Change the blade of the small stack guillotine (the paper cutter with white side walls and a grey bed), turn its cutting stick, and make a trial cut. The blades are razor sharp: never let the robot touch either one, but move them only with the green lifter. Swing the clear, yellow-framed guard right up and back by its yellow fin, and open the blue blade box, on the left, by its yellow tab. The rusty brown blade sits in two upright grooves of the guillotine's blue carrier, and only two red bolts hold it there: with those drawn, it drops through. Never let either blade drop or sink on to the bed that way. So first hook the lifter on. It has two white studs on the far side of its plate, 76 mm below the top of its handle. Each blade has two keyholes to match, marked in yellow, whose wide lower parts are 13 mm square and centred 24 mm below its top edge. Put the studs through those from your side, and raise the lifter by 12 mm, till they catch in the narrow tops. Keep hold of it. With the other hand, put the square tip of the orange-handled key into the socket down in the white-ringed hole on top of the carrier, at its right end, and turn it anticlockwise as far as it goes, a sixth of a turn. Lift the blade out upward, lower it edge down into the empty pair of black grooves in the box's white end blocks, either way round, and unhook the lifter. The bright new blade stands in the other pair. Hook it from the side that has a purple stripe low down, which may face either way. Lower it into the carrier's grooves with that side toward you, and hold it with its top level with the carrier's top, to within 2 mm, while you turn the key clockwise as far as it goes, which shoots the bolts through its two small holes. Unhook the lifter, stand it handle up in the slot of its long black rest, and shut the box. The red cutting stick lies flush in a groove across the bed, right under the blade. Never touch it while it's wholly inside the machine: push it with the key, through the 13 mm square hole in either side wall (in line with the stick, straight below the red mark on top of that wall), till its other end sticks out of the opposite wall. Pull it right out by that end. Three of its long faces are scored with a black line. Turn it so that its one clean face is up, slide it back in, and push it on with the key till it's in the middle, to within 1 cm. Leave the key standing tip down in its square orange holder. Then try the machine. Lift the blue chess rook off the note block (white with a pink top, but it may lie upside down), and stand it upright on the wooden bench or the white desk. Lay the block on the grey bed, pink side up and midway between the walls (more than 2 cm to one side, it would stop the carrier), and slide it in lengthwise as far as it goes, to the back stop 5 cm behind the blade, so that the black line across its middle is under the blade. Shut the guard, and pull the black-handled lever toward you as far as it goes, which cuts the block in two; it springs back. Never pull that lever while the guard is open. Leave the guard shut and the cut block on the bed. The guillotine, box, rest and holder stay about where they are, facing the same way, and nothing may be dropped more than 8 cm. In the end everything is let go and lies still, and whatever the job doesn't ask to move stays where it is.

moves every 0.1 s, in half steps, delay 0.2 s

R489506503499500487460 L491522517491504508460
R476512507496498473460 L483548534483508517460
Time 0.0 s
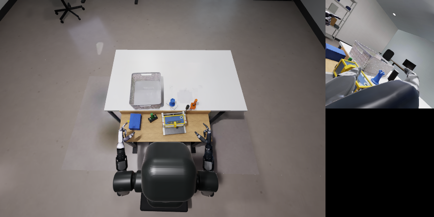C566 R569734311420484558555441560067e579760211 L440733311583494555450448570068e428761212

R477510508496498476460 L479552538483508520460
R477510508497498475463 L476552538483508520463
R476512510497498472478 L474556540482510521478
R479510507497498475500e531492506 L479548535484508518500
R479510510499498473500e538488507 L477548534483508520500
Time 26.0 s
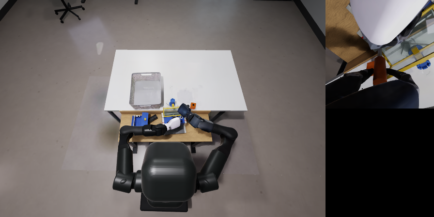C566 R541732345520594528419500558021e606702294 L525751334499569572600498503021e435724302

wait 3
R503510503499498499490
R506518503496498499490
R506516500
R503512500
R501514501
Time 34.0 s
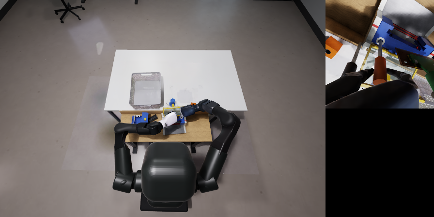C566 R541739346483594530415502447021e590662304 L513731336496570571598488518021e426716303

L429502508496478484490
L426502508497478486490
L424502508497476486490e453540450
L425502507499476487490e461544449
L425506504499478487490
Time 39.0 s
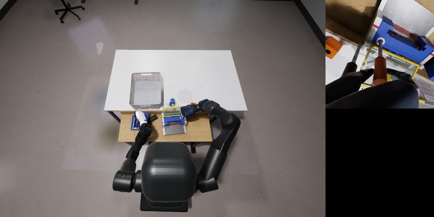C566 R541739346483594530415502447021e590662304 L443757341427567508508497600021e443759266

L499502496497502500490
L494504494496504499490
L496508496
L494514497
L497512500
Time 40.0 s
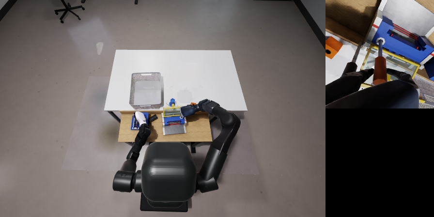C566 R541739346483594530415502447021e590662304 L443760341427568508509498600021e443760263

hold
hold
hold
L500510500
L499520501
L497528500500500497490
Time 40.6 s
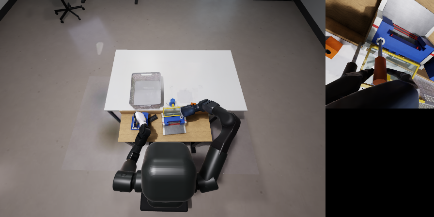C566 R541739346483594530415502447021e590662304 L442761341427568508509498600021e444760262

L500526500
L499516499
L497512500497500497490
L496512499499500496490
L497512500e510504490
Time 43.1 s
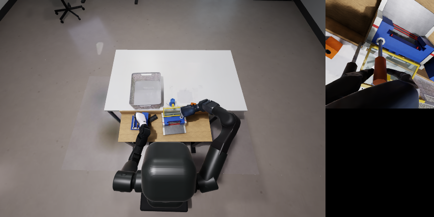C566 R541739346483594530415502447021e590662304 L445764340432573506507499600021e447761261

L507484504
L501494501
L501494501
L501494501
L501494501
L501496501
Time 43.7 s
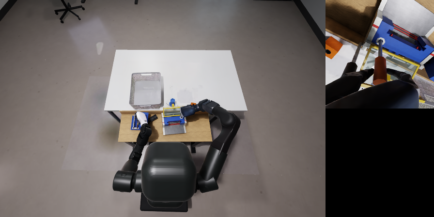C566 R541739346483594530415502447021e590662304 L446761341430572507508498600021e448760263

hold
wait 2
L501482499
L501464499
L486466503
L467478504
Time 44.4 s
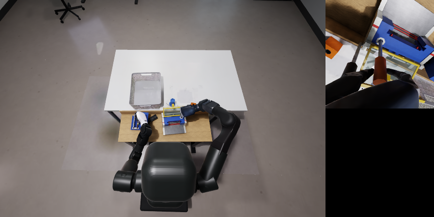C566 R541739346483594530415502447021e590662304 L446757340430571507508498600021e447760264

L455500500
L455514500
L473532499
L486546497497500497490e472506477
L494534497e477504486
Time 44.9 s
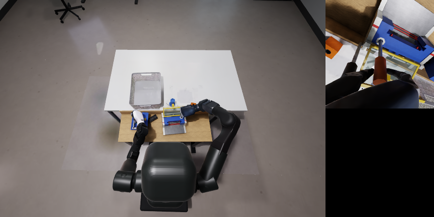C566 R541739346483594530415502447021e590662304 L439758341430571508509497600021e443759264

L494530497
L499530499
L499534496
L496522496
L497518497
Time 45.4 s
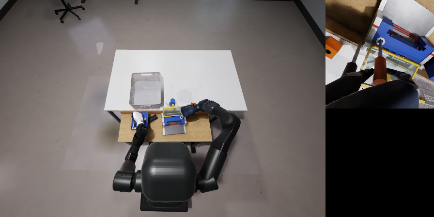C566 R541739346483594530415502447021e590662304 L438764341431572508509498600021e440760261

L499518499
L499520499
L500520497
L499520499500500497490
L499518499
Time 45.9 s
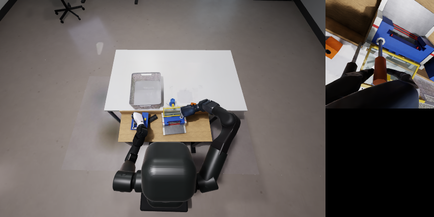C566 R541739346483594530415502447021e590662304 L438767341431572508509498600021e440761259

L499512496
L500508497
L499506499
L500504500
hold
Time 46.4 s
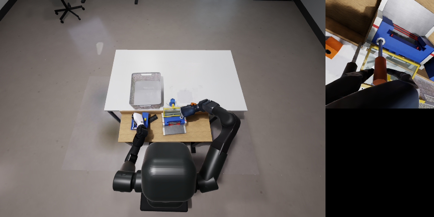C566 R541739346483594530415502447021e590662304 L438769341431572508509498600021e440761258

hold
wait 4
L492498500500500497490
L482496501500500494490
L477496500
L479496501
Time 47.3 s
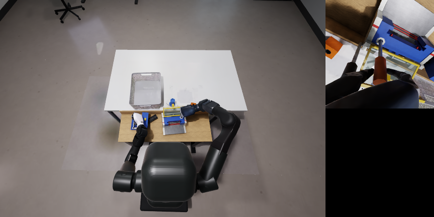C566 R541739346483594530415502447021e590662304 L437770341433574507509498600021e439761258

L486500500
L486500500
L483500500
L483498500
L490492499
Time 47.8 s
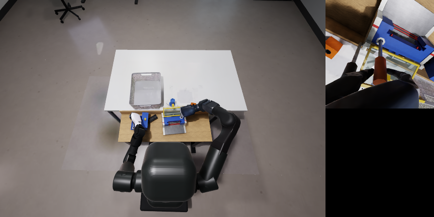C566 R541739346483594530415502447021e590662304 L433769341434574507508497600021e437761258

L497486500
L500484500e486492511
L500482500e484492513
L501476504501500504490
L504474504
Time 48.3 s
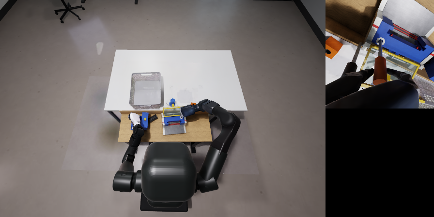C566 R541739346483594530415502447021e590662304 L432767340433574507508499600021e435760259

L504474504
L504472504501502504490
L503480503
L503488503
L499494501
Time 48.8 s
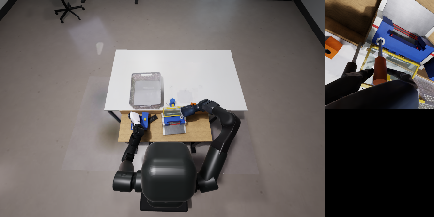C566 R541739346483594530415502447021e590662304 L433763341432573507509498600021e434759261

L499494501
L499494501
L499494501
L501496501
L501498501
hold
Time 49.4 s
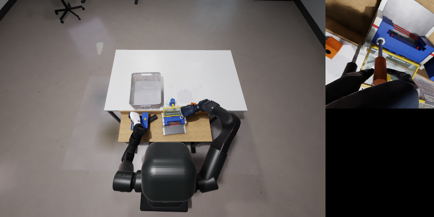C566 R541739346483594530415502447021e590662304 L433762341432573508509498600021e434759262

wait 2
L501480499
L504460499499498504490
L503460503503504503490
L503472506503512500490
L496482501501512501490
L493480501503512500490e452484506
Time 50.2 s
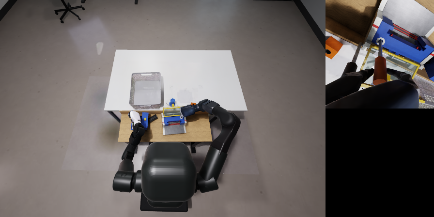C566 R541739346483594530415502447021e590662304 L434757340431572509512499599021e432757264

L497480503503514500490e443478508
L492478503503512503490
L494474500501522501490
L499468501500534500490
L493460501503536503490e398446503
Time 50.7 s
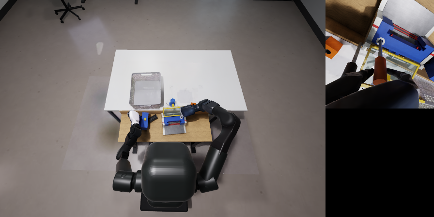C566 R541739346483594530415502447021e590662304 L435752341435572522531499595021e419751265

L490458501504534501490e393432503
L493454501504532504490
L496454501504530504490
L507456501503532503490e429432505
L508456503501530501490e429424508
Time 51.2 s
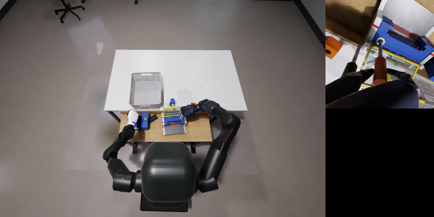C566 R541739346483594530415502447021e590662304 L436744340444572540557498582021e403741266

L525458506507524501490
L548460511510518499490
L569466510509518494490e504472541
L576470509507520493490e504468544
L574470506506522494490
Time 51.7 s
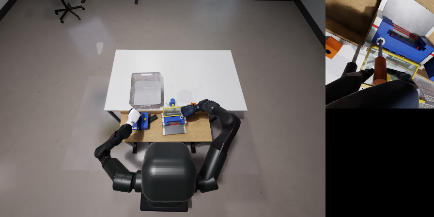C566 R541739346483594530415502447021e590662304 L445736341454571553572495569021e396731270

L571472506506520494490
L575478504504520493490
L582484500501520493490e521478544
L579486500501520493490e518472544
L575486502501520496490
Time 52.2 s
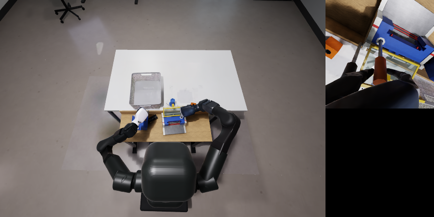C566 R541739346483594530415502447021e590662304 L464731342468571563583490554021e402727280

L576488500500518494490
L579490497500518494490
L579494495499520496490e535486538
L581496493499520496490e535482538
L576496495500518497490
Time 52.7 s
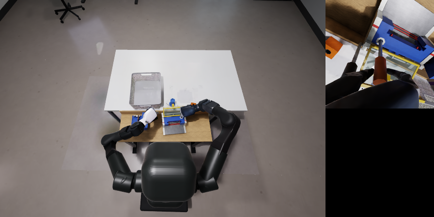C566 R541739346483594530415502447021e590662304 L482730340480572566591489540021e409725289

L579496492499520499490
L582500489497520500490
L581498490499520501490
L581498488499520501490e545476537
L581498488500520503490e547470538
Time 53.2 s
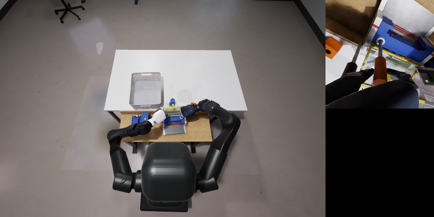C566 R541739346483594530415502447021e590662304 L500731338489573567596491526021e419722297

L579496489501518504490
L575494487501518504490
L568492486501518504490
L557492489503514503490e537466526
L547492490501512501490e528462523
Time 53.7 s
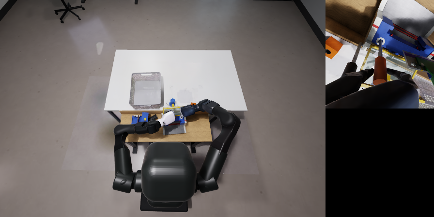C566 R541739346483594530415502447021e590662304 L516731335495572569599495511021e429717303

L537492494503508503490
L524492499
L517502497500504500490
L511508500e504490504
L513512501e504490504
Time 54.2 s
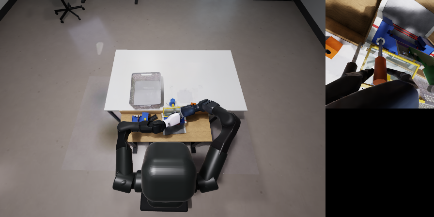C566 R541739346483594530415502447021e590662304 L522731334498572570600498505021e434713307

L513510501501502499490
L513508501
L511510500
L510508499501502499490
L507504499e503494503
